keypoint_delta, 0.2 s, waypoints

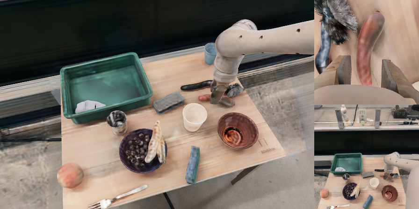R 237 703 513, 0 100 0, -11 0 -99, 55. Camera 736, 0 83 56, 100 0 0

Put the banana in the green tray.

R500509499501500505500500496
